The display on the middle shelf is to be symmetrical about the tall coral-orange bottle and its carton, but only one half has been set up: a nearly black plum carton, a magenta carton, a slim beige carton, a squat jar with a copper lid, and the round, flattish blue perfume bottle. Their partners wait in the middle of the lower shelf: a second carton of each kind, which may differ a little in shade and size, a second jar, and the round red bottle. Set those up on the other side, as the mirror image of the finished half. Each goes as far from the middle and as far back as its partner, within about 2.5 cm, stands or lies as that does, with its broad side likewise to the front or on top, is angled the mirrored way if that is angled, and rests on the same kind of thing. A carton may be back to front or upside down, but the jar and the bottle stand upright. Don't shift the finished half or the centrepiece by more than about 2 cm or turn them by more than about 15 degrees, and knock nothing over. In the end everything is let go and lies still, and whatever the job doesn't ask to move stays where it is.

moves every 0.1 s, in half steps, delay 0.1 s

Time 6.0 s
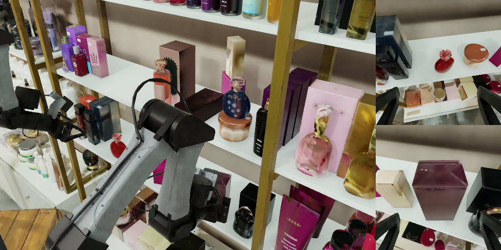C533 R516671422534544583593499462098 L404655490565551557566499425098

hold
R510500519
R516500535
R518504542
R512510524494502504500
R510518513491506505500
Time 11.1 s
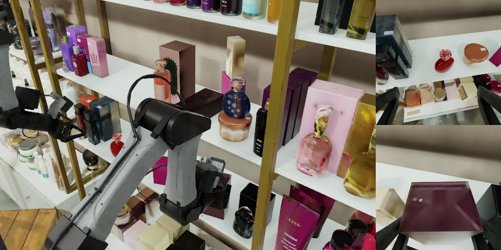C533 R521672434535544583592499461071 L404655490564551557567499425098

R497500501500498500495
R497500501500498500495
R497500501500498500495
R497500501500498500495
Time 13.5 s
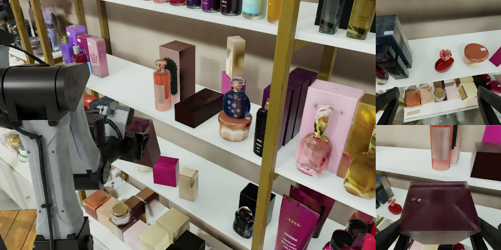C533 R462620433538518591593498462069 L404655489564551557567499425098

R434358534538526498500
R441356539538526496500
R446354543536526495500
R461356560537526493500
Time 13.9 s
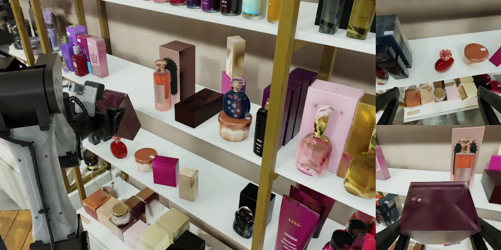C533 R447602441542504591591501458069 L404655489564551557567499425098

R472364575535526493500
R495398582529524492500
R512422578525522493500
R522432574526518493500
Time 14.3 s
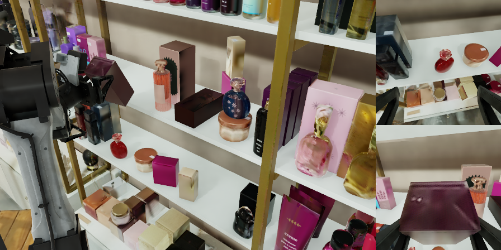C533 R442588454548491587587501452069 L404655489564551557567499425098

R522442552523514496500
R533446552525512497500
R538450556527512498500
R543452574529510499500
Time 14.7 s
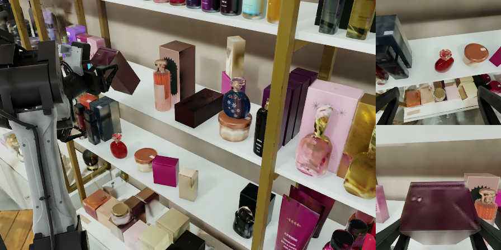C533 R445586463553487584585499447069 L404655489564551557567499425098

R533458557524506499500
R532462554523504496500
R533464557526502495500
R540466572528502494500
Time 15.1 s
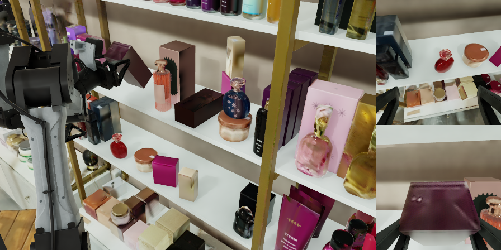C533 R452586473557482580581500442069 L404655489564551557567499425098

R533470552523500496500
R536476549523502496500
R535476551524502495500
R535474557526500495500
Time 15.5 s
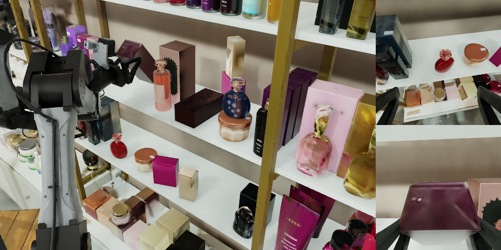C533 R458588482559478577580501439069 L404655489564551557567499425098

R538490554524500495500
R541500549522502494500
R523520533512500496500
R504538512501500498500
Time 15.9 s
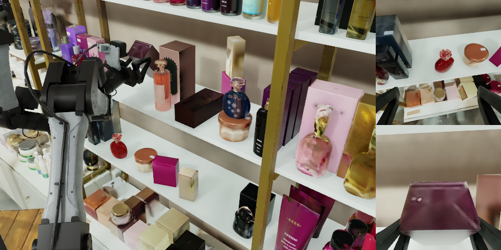C533 R465593492561474575578501437069 L404655489564551557567499425098

R494520500
R483526484497498503500
R472542473491498507500
R471538475493498508500
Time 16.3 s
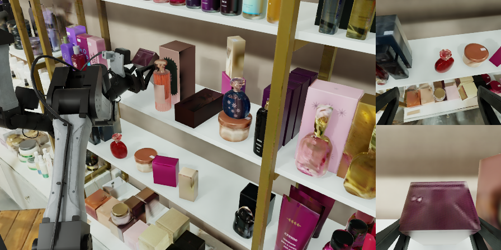C533 R466598492561476576578499437069 L404655489564551557567499425098

R466558473483500510500
R464574472480500513500
R466576473479502515500
R472578480473502519500
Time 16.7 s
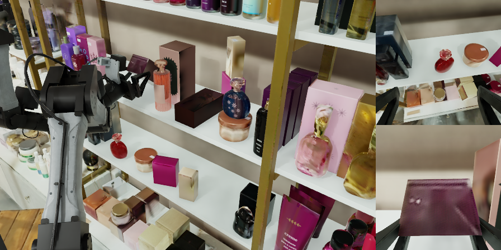C533 R461605486561482577579499438070 L404655489564551557567499425098

R482566486472502521500
R490550487475502518500
R494540489475502520500
R497536490472504521500
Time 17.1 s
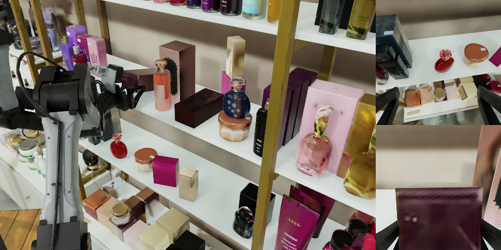C533 R459613485561496579579499439070 L404655489564551557567499425098

R497532490472504521500
R497522490479504515500
R497524490481502514500
R497522492481502514500
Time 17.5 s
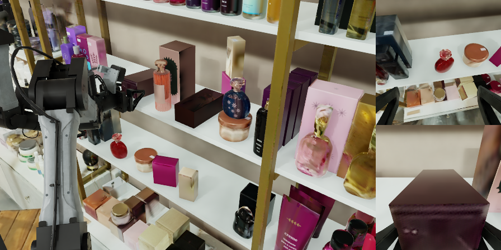C533 R458617484561509579579499439070 L404655489564551557567499425098

R499522493479502515500
R499516493479504515500
R499512493482504512500
R500512494488504508500
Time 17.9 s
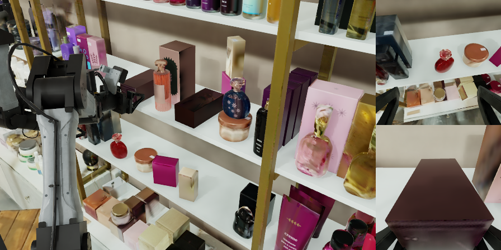C533 R458619484560520578579499439070 L404655489564551557567499425098

R500510494491502505500
R500510494494502504500
R502508496495502502500
R502508496495502502500
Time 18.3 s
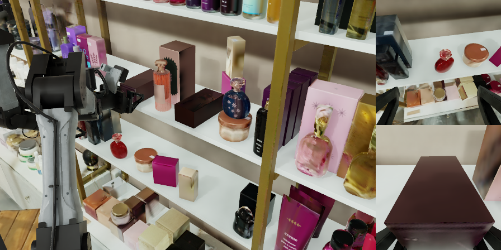C533 R458620483560521577579499439070 L404655489564551557567499425098

R502508496495502502500
R502508496
R502508496
R502508496
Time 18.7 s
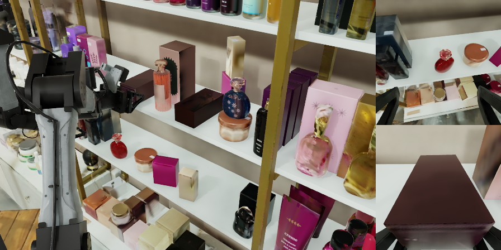C533 R458620483559523577579500439070 L404655489564551557567499425098

R502506496
R502506496
R502506496
R502506496
R502506496
R502506496
R501506498
R501506498
R501506498497502497529
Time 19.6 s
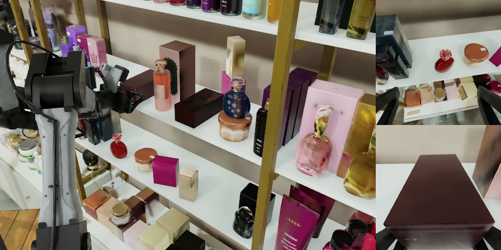C533 R458620483559523577579500439070 L404655489564551557567499425098

R501504498497502497529
R502500501501502498518
R496496505
R496496505
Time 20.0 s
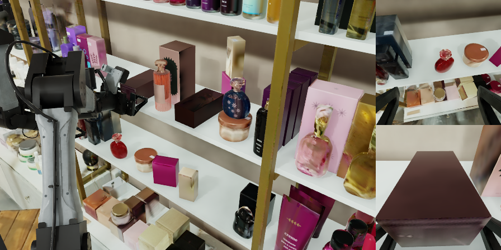C533 R458621482561525575578498437095 L404655489564551557567499425098

R496496505
R481488484
R464478462
R448472442502496501500
R441462433
R450456443505496504500
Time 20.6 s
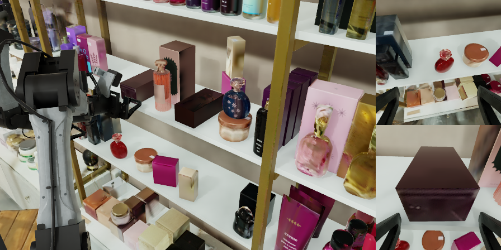C533 R451622475559526576580494440095 L404655489564551557567499425098

R459452442509496506500
R464454436510494508500
R465460436508492507500
R486470438507488509500 L526506493503512499500
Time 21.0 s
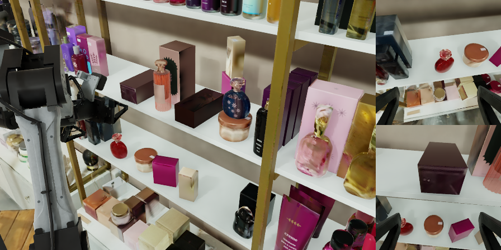C533 R444620466556528578582492443095 L404655489564551557567499425098

R509480441506486511500 L554512485503524499500
R538494444504486512500 L579518480503534497500
R552496456506486513500 L597512479507540494500
R554492472507486514500 L586510481507538494500
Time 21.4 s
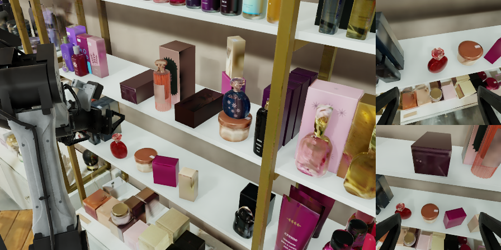C533 R447623452551533579585491449095 L412659487570552549558498419098

R555492477507486514500 L579510480507536492500
R550492477508484512500 L577512481507534492500
R554494472506484511500 L582514479506536491500
R539486483509486510500 L566508481505530493500
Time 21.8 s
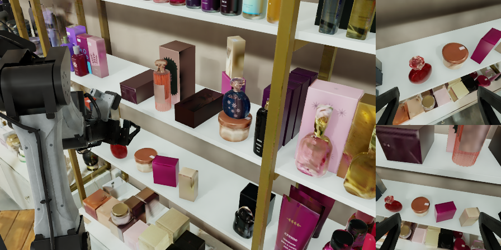C533 R458628445548539579587492451095 L423663485578550538545497411098

R538486485509488510500 L564508481506530491500
R542488482509488510500 L566514475506530491500
R553496470505488509500 L577524471506534491500
R546492478508490507500 L564514474505530493500
